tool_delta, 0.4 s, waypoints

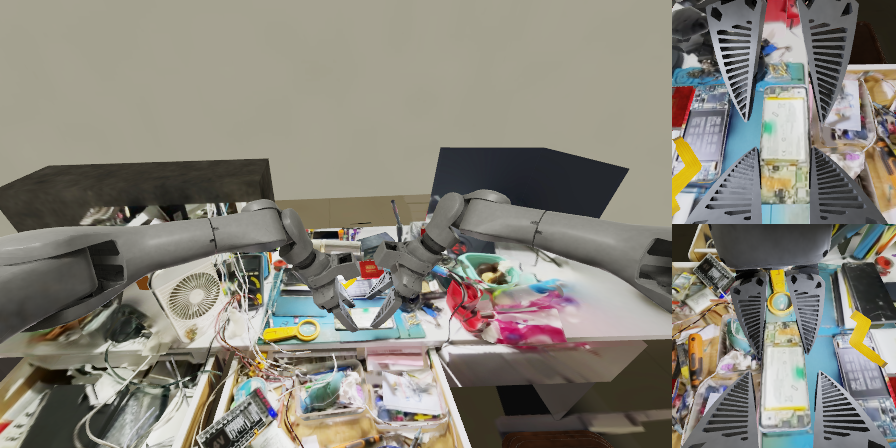R 94 586 483, -48 88 -1, -2 0 100, 83. L 38 607 480, 45 89 7, 6 5 -100, 65. Base. Camera 666, 0 54 84, 100 1 0

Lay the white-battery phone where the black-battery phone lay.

R494500509500500500501 L500500500500500500489 B500500500
